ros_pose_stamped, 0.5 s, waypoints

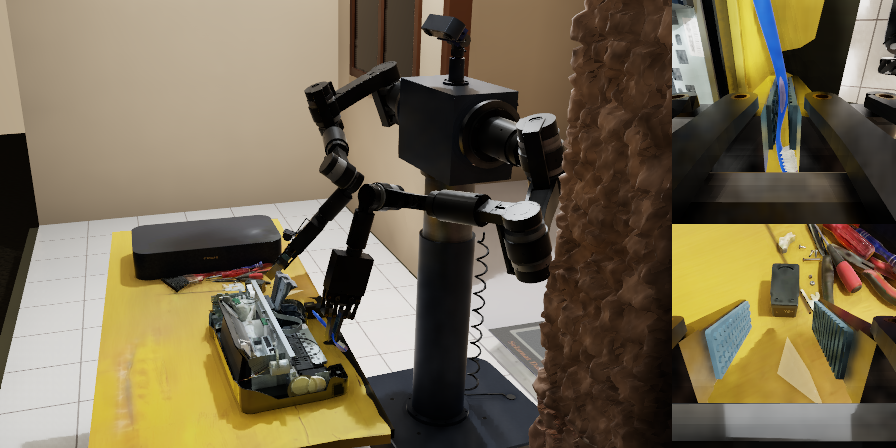R 478 -91 73, 53 -36 -77, -55 -83 0, 46. L 430 232 34, 26 -1 -97, -96 3 -26, 6. Camera 950 1675 873, -32 -88 -34, -94 35 0
right_pose: {position: {x: 0.4782, y: -0.0906, z: 0.0732}, orientation: {x: 0.900, y: -0.271, z: 0.325, w: 0.100}}
right_gripper: {position: 0.0464}
left_pose: {position: {x: 0.4296, y: 0.2322, z: 0.0344}, orientation: {x: -0.690, y: 0.712, z: -0.095, w: 0.091}}
left_gripper: {position: 0.0065}

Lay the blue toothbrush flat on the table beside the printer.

right_pose: {position: {x: 0.4783, y: -0.0908, z: 0.0733}, orientation: {x: 0.900, y: -0.271, z: 0.325, w: 0.100}}
right_gripper: {position: 0.0485}
left_pose: {position: {x: 0.4298, y: 0.2325, z: 0.0280}, orientation: {x: -0.690, y: 0.712, z: -0.095, w: 0.092}}
left_gripper: {position: 0.0023}
